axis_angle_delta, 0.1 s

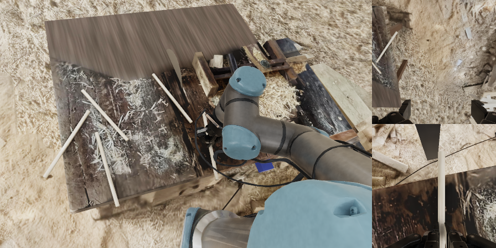R 324 -334 47, -1 0 -100, 24 97 0, 11. L 374 354 440, 49 -2 -87, 0 100 -2, 87. Camera 74 4 763, 40 -34 -85, -37 -91 19

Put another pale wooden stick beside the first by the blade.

right position: 2.8 -0.5 0.6; rotation: -0.03 -0.01 1.00 4.0; gripper: 0.0
